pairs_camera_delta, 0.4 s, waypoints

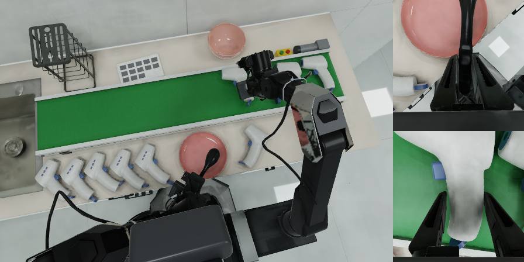R 176 -150 844, -15 -13 98, 94 -31 10, 39. L -2 164 727, 35 -36 86, 86 49 -14, 15. Camera 855, 0 -25 -97

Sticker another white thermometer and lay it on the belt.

R: position x=+2 y=+0 z=+12 rotation rx=+0.8 ry=+0.2 rz=-0.1 grip=+21 | L: position x=+0 y=+0 z=+0 rotation rx=-0.1 ry=+0.0 rz=+0.1 grip=-15
